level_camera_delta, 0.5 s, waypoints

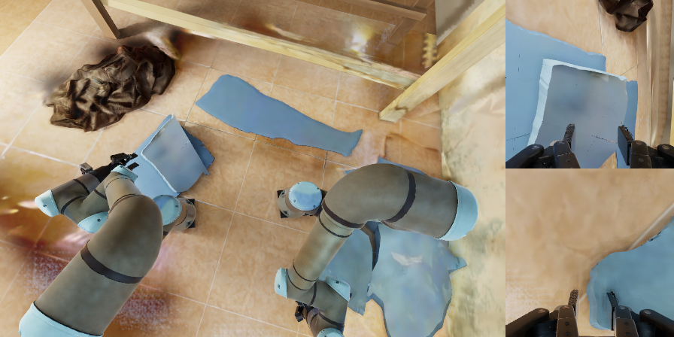R 278 947 -275, 9 99 5, 87 -10 48, 32. L -468 816 296, 41 57 71, 27 -82 51, 50. Camera 980, 5 95 31, 100 -5 0

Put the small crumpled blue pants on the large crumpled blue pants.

R500514501500501500499 L500500500500500500499
